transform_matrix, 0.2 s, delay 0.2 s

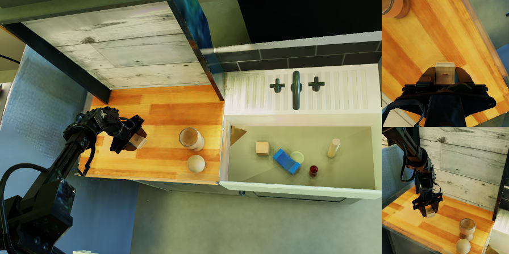R 316 137 148, 1 0 -100, -85 52 -1, 28. Camera 162 -243 792, 27 34 -90, 14 -94 -31
matrix: -0.520 -0.854 0.011 0.316 -0.854 0.520 -0.001 0.137 -0.005 -0.010 -1.000 0.148; gripper: 0.028

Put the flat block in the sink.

matrix: -0.534 -0.845 0.009 0.313 -0.845 0.534 -0.002 0.121 -0.004 -0.009 -1.000 0.174; gripper: 0.000
